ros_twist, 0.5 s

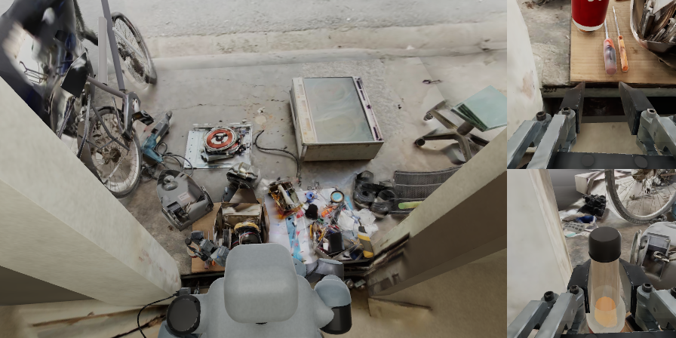R 321 304 252, 43 85 -30, 89 -45 0, 27. L 173 296 132, 80 -7 -60, -2 -100 9, 36. Camera -90 11 1511, 54 -1 -84, -3 -100 -1

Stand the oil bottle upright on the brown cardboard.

right_twist: {linear: {x: 0.013, y: -0.002, z: -0.100}, angular: {x: -0.02, y: 0.00, z: -0.12}}
right_gripper: {position: 0.000}
left_twist: {linear: {x: 0.000, y: 0.000, z: 0.000}, angular: {x: 0.00, y: 0.00, z: 0.00}}
left_gripper: {position: 0.036}
